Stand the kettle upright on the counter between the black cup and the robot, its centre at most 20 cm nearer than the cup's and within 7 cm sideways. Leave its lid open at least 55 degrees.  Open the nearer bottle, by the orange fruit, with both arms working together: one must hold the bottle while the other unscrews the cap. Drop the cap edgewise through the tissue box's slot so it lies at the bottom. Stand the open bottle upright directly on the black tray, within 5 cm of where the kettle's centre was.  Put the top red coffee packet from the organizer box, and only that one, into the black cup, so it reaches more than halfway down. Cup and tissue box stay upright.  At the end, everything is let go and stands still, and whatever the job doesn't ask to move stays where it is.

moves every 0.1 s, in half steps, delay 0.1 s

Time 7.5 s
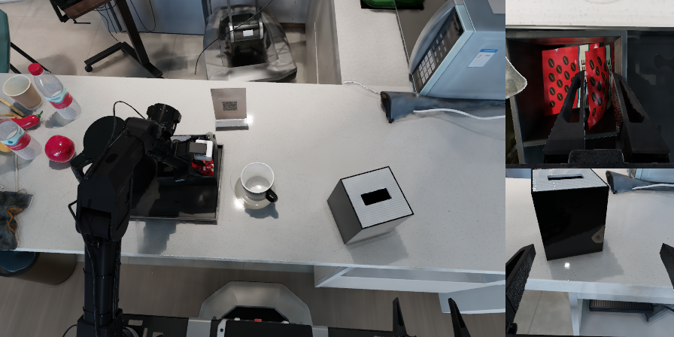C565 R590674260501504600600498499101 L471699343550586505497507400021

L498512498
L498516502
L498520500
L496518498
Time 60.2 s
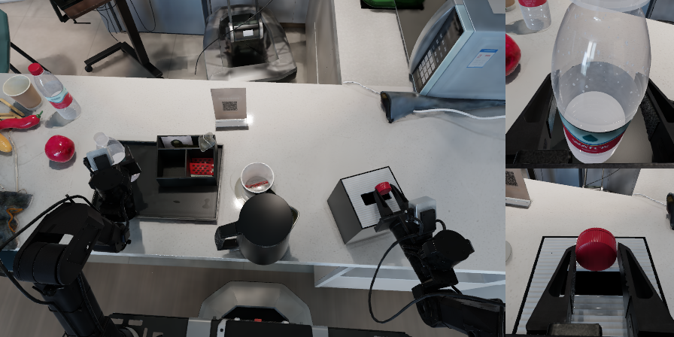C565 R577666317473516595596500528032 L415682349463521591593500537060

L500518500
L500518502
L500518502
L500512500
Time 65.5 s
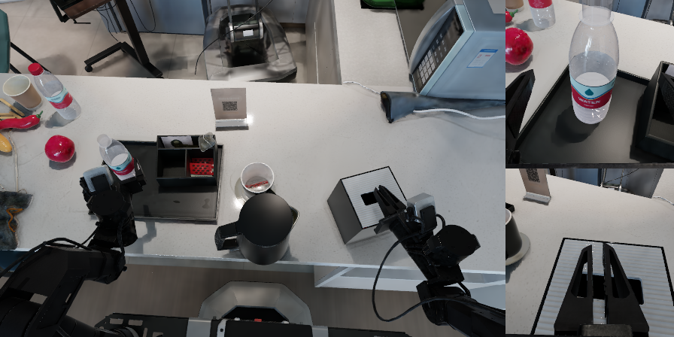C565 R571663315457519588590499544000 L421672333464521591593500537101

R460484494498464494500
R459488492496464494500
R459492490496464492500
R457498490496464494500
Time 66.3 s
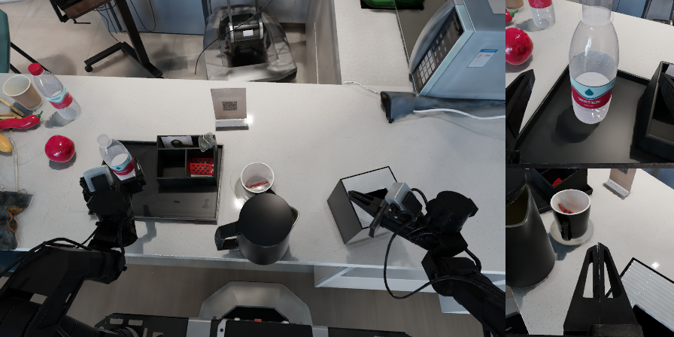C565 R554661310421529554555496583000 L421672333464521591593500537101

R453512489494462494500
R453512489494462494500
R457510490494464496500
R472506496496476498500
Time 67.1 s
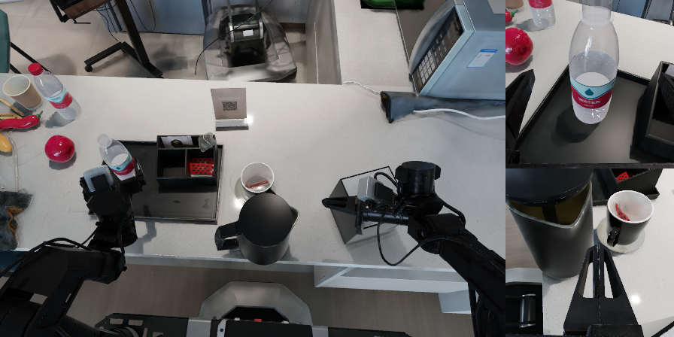C565 R542664307409536520521498598000 L421672333464521591593500537101

R484504495498486498500
R486504497498486498500
R484504497496486498500
R484504497496488500500
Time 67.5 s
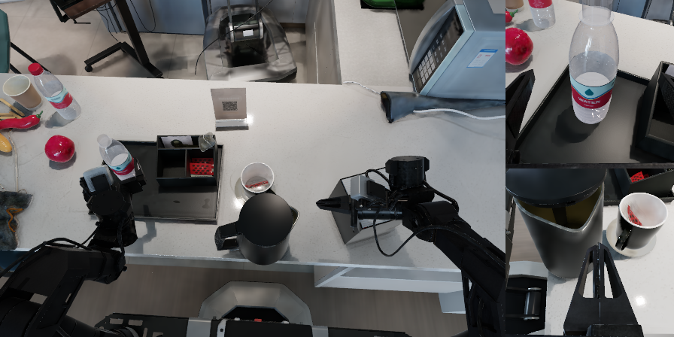C565 R539665306408538511512499599000 L421672333464521591593500537101

R488502499498492500500
R494502498
hold
hold
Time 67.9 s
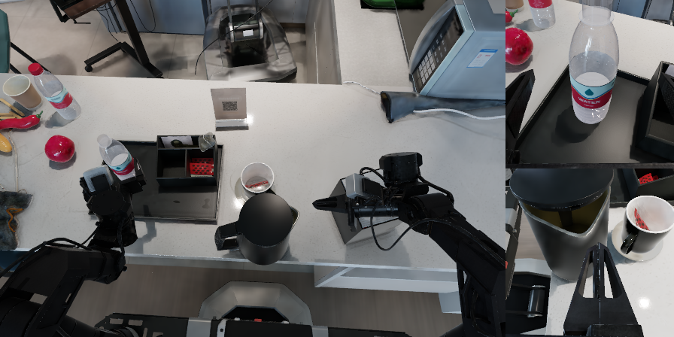C565 R538665306408538508509500600000 L421672333464521591593500537101

hold
hold
R488506495
R477510491
R463518484
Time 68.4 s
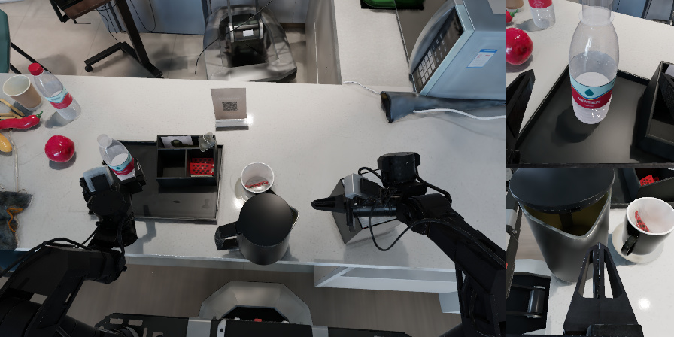C565 R536666305408538507508500600000 L421672333464521591593500537101

R455522481
R455522479
R459520482
R461516484
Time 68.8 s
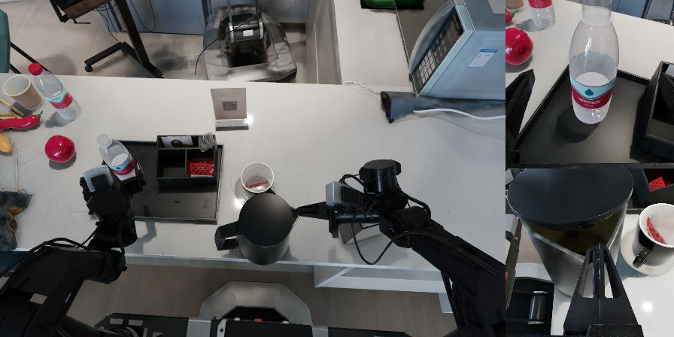C565 R527670302408538508508500600000 L421672333464521591593500537101

R461514486
R471488488
R479464491
R482444495
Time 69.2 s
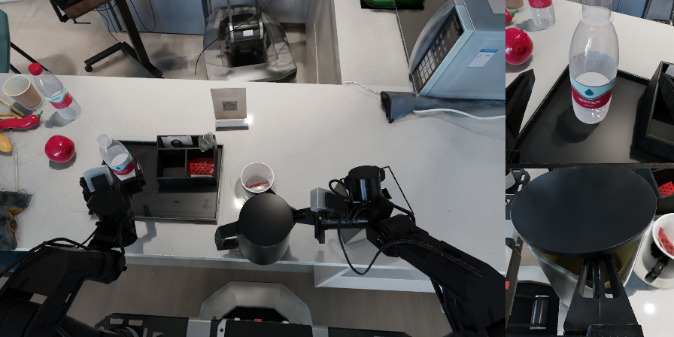C565 R521669300408539507508502600000 L421672333464521591593500537101

R478432495
R467434492
R463436490
R455444487
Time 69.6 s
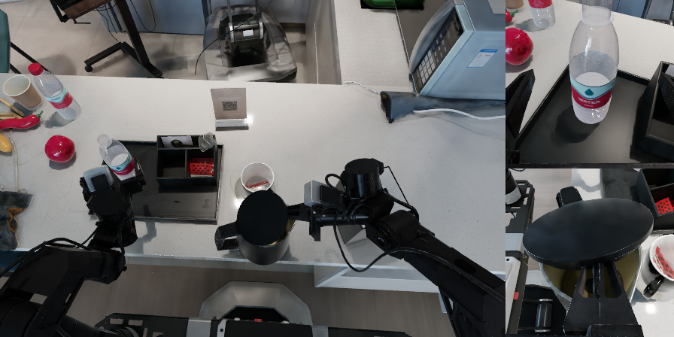C565 R516658299408539507509502600000 L421672333464521591593500537101

R451448485
R453460485
R457470486
R465480490
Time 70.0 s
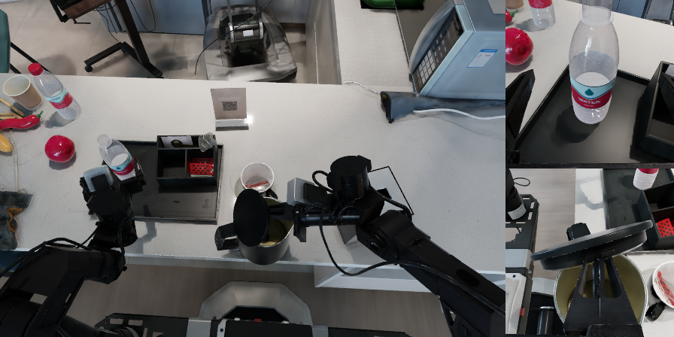C565 R507650296408538508509501600000 L421672333464521591593500537101

R469486492
R500484494
R528480494
R554472495
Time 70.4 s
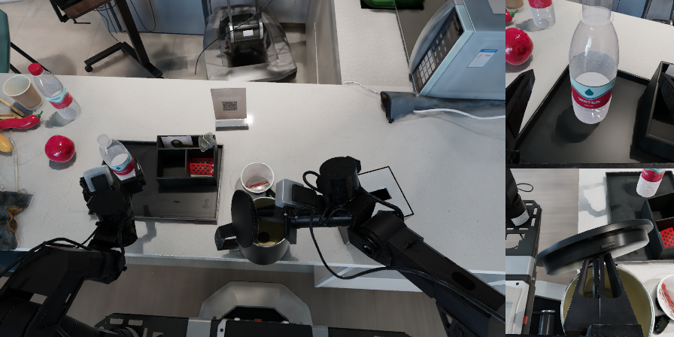C565 R506648294408539506507501600000 L421672333464521591593500537101

R564466500
R546474501
R538462502502502502540
R540446498500500502540
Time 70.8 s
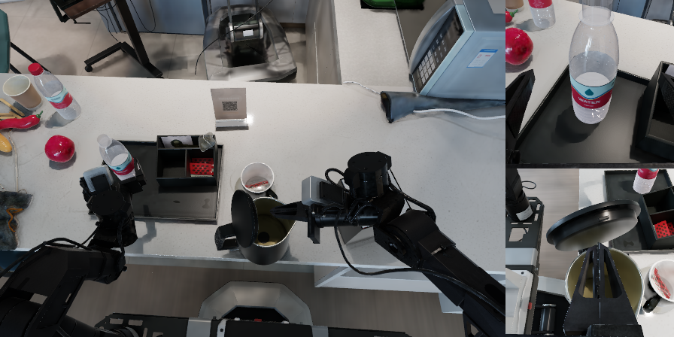C565 R515643294408538506507501600011 L421672333464521591593500537101

R538440502502502502540
R528444502504502502530
R514470501502502500517
R506486502502502500507
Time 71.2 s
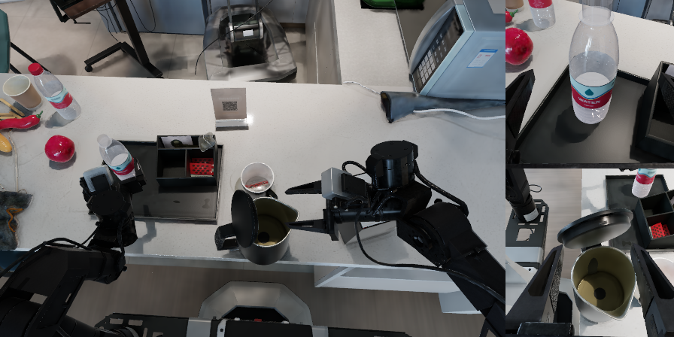C565 R520633294408538507507500600059 L421672333464521591593500537101

hold
hold
hold
hold
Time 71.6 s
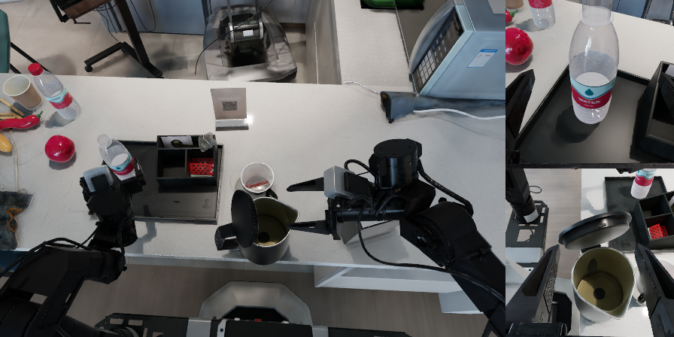C565 R520633293408538507507500600060 L421672333464521591593500537101

hold
hold
hold
hold
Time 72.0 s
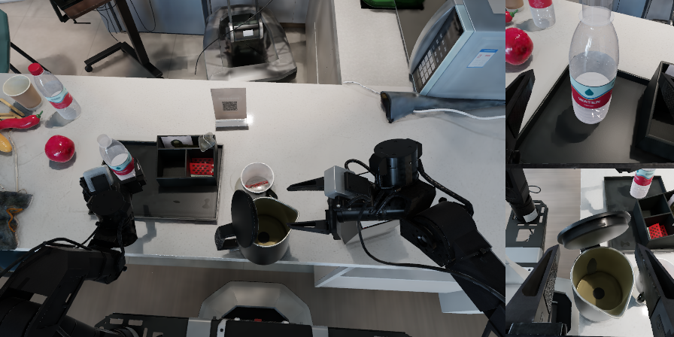C565 R520633294408538507508500600060 L421672333464521591593500537101

hold
hold
hold
hold
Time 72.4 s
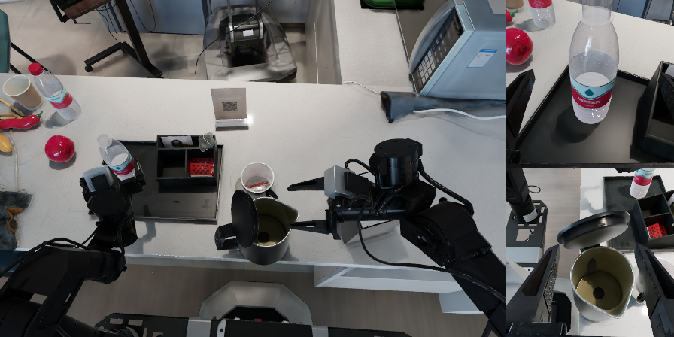C565 R520633294408538507508500600060 L421672333464521591593500537101

hold
hold
hold
hold
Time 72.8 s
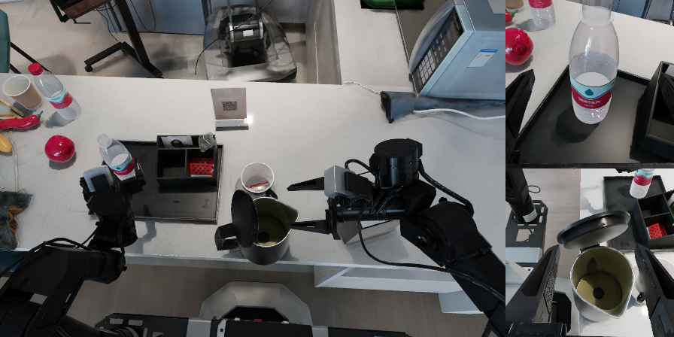C565 R520634294408538507508500600060 L421672333464521591593500537101

done
